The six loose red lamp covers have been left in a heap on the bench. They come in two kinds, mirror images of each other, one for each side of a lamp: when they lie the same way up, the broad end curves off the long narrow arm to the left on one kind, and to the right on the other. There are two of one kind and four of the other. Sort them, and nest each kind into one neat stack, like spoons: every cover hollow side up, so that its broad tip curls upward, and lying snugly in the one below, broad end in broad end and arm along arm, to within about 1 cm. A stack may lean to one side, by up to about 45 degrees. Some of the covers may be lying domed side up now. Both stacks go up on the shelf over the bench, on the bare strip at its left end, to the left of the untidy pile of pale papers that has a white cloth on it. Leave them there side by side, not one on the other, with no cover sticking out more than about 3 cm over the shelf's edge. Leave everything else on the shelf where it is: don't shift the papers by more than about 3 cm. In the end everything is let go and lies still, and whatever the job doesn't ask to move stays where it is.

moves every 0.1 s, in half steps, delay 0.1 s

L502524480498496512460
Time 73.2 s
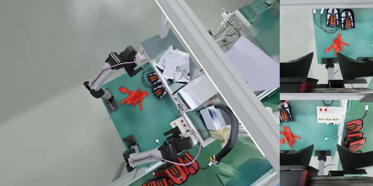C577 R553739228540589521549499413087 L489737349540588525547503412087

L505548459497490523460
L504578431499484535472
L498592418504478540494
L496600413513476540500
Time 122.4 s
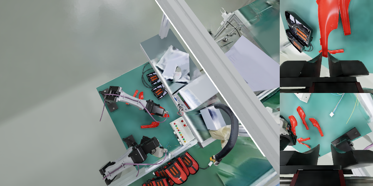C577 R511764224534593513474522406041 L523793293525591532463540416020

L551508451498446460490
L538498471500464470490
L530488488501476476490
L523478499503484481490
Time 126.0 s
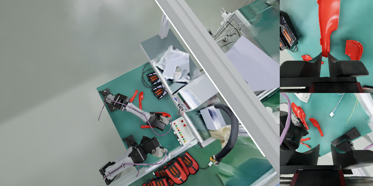C577 R511764224534593513474522406041 L531803275534586538497542409020

L488540507508498510490
L489532505506498508490
L491516504504498505490
L494508502
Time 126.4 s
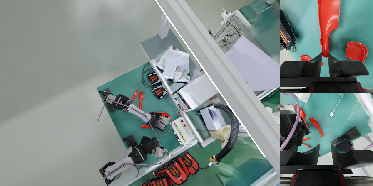C577 R511764224534593513474522406041 L531807275531586541496544410020

L495504504
L495504504
L497502503
L496502502
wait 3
L498502501500500500523
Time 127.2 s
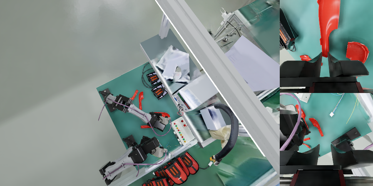C577 R511764224534593513474522406041 L530808275531585542497545411020

L500500500500500500523
L498500501500500500519
hold
hold
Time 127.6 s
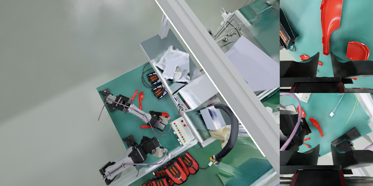C577 R511764224534593513474522406041 L530808276531585542496545411042

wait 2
L500476504498500501500
L497452508
R499502513494480502500 L492412523487496501500
R498506527490462506500 L495372530477492497500
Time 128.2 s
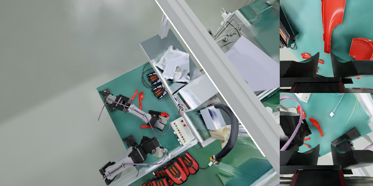C577 R511764224533593513474522406041 L526808278525586545494547412042

R496510547484436509500 L482342551454482489500
R495510561482420510500 L468334568439474484500
R493512577482408510500 L433348578432468483500
R489514587485402511500 L405372579433468485500
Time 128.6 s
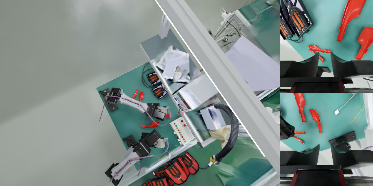C577 R510766231524596512504511401041 L521786290521592532507531405042

R484522602488398512500 L394392573435464484500
R482526612490394513500 L392398569437462479500
R476532625493394514500 L401404563445460473500
R474538634495392515500 L407410558454460472500
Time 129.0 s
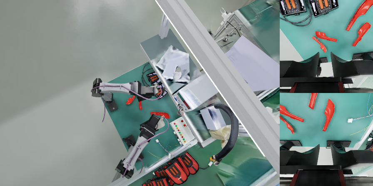C577 R510771247511599510553503415041 L502769308523597511535502406042

R470550640495392515500 L422422546465466473500
R468556641497392514500 L431432537472470475500
R468558630498400512500 L445440525478476474500
R468560620500406511500 L456440519485480474500
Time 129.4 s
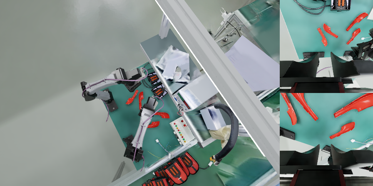C577 R507780270499600507589504454041 L486758319529596502559484421042

R470560599501420508500 L480450504492492475500
R473562587503430507500 L499460498498502479500
R477560564502446506500 L508468492499508483500
R479558552502456506500 L507472495500506485500
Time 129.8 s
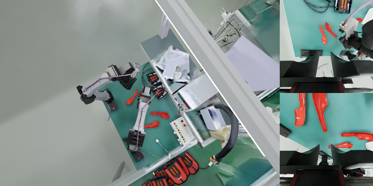C577 R504790285495600504599505491041 L481755321533594500565477427042

R483538531502472506500 L507472497500506485500
R485520521503482507500 L507474497501504487500
R486508514503490507500 L505478496502504488500
R486506514503492507500 L502486495501504493500
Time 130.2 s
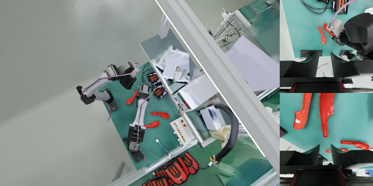C577 R504795289494600503600506503041 L482753321537593499563475426042

R488506514502494506500 L501492497
R488506514502494506500
R489508511502494506500
R490506506
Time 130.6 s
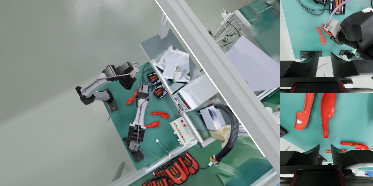C577 R503796290493600503600507505041 L482751321539592499561473425042

R494502502
hold
hold
hold
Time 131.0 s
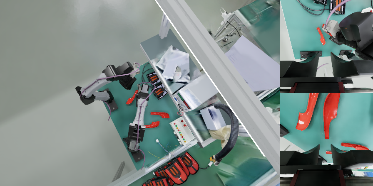C577 R502796290491600504599509507041 L482751321539592499561473425042

R500524500
R498548501498502501500
R495564489494502502500
R494574474486502504500
R493566473488502503500
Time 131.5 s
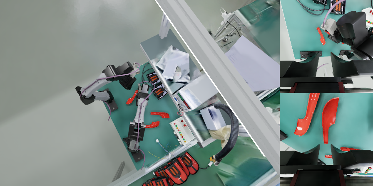C577 R502802293491599507599508507041 L482751321539592499561473425042

R494558476490502502500
R494546476492502501500
R495542478492502501500
R494530476492502501500
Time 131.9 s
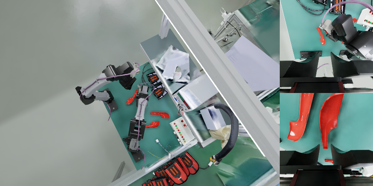C577 R502809293491599507599508507041 L482751321539592499561473425042

R494522476492502501500
R494514476492502501500
R495512478492502501500
R495512478492502501500
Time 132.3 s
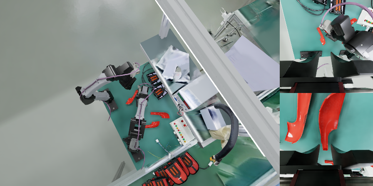C577 R502811293491599506599509507041 L482751321539592499561473425042

R496512480492502501500
R497510482494502502500
R496508486
R497506488
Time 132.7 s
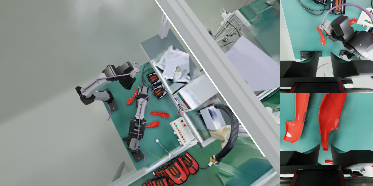C577 R502812292491599505599509507041 L482751321539592499561474425042

R497506488
R498484490
R500460494
R500438500
R504418520506504498500
R504414526509504496500
R503416523509506496500
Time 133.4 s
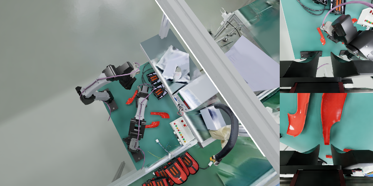C577 R501806289489599498599511506041 L482751321539592499561474425042

R504436520511504495500
R506452519514504496500
R506462515511502495500
R506462515511502495500
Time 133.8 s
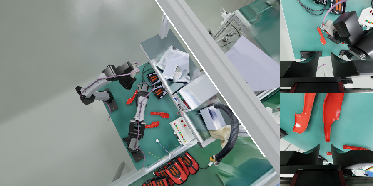C577 R501801290489599497599511505041 L482751321539592499561474425042

R506462515511502495500
R506462515511502495500
R505468511509502496500
R505476507507502497500
R503488503
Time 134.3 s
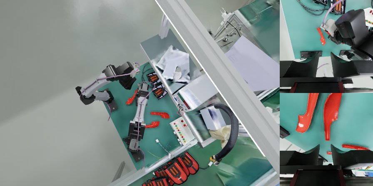C577 R501798292490599501599510505041 L482751321539592499561474425042

R504498498
hold
hold
R505524502501500497500
R507546506503498497500
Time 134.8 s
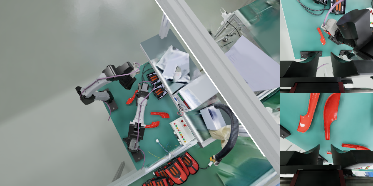C577 R501797292490600503599509504041 L482751321539592499561474425042

R506564500
R502574484493496499500
R501574482491496499500
R501574482491496499500
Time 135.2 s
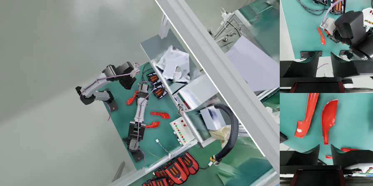C577 R503802295493599508600507505041 L482751321539592499561474425042

R499570481490496502500
R497570477486496504500
R497560477486496504500
R499552477486496502500
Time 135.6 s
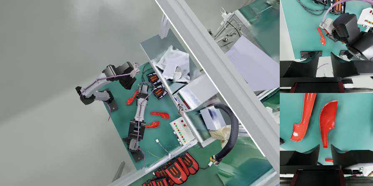C577 R503806295493599509600506505041 L482751321539592499561474425042

R500546478487496501500
R498544479488496503500
R498544479488496503500
R498544479488496503500
R499536481490498502500
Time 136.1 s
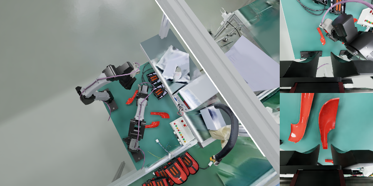C577 R503809294493600507600507505041 L482751321539592499561474425042

R500520489
R501506497
R501504497
R501508497498500501460
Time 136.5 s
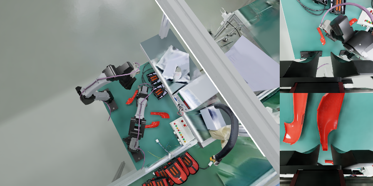C577 R502812292493600504600507506041 L482751321539592499561474425042

R501512497498500501460
R501510497498500501479
R501510497498500501480
R500484496498502501480
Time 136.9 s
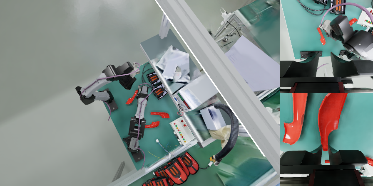C577 R503812292493600504600507506021 L482751321539592499561474425042

R499458492496502502490
R506422489496518500490
R514388498502532499490
R523394508508562494490
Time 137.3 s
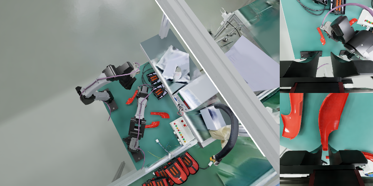C577 R502808288491599495600509503021 L482751321539592499561474425042

R530410505511588491490
R538434497512606486490
R538450493509614485490
R540464481509618485490
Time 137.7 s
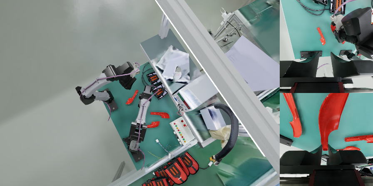C577 R505798287494600499594505466021 L482751321539592499561474425042

R544476480509618485490
R550480475508618488490
R555482477504618490490
R554480478502610495490
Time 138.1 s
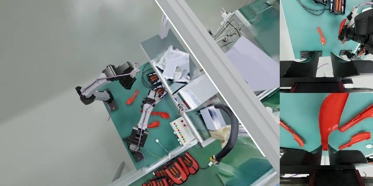C577 R510798282500600500562500421021 L482751321539592499561474425042

R551480477501604497490
R547480478500592500490
R544482480501582502490
R546490485503568501490
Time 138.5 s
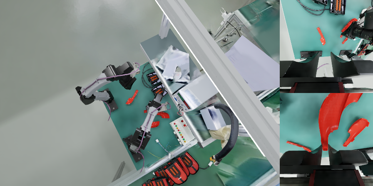C577 R517798279500600497518497402021 L482751321539592499561474425042

R547498489503560501490
R532496493503540501490
R516494496503524501490
R506494500503514501490
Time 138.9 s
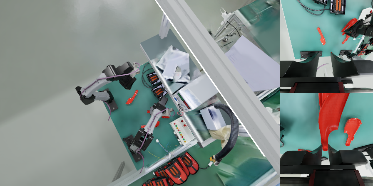C577 R523798277499600497492497400021 L482751321539592499561474425042

R504494498503510501490
R504494498503508501490
R504494498503508501490
R504494498503506501490
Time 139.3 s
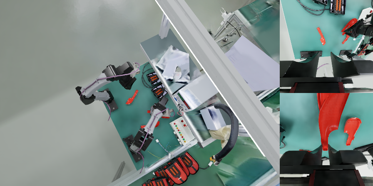C577 R523799277499600497490497401021 L482751321539592499561474425042

R502494499
R500494500
R498494501
R501494502
